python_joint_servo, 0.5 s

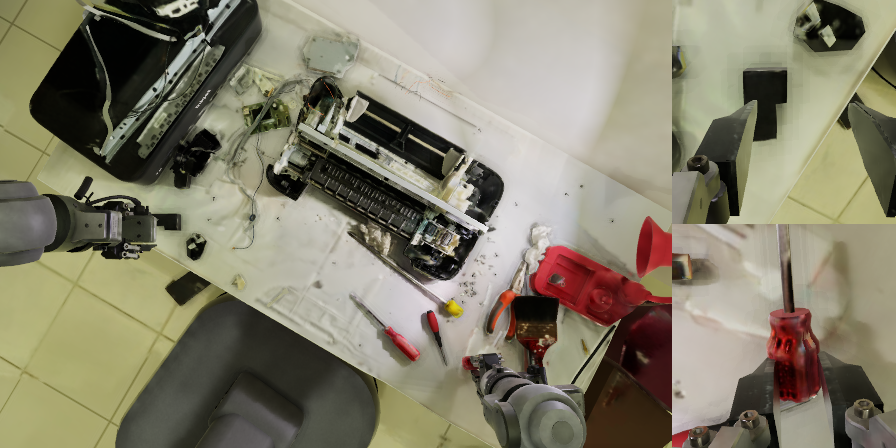R joints -58 53 4 96 122 -13 81, 331 -266 44, 0 0 -100, -77 -64 0, 22. L joints 34 3 54 -117 -38 26 11, 189 376 119, 10 -15 -98, -82 -57 0, 45. Camera 360 93 928, 4 3 -100, 58 -81 1
right.servo_j([-1.014, 0.923, 0.061, 1.671, 2.125, -0.233, 1.412])
right.gripper.move(0.022)
left.servo_j([0.594, 0.044, 0.936, -2.037, -0.659, 0.447, 0.195])
left.gripper.move(0.045)

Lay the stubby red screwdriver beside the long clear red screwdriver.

right.servo_j([-0.881, 0.844, -0.276, 1.815, 2.086, -0.522, 1.370])
right.gripper.move(0.011)
left.gripper.move(0.046)
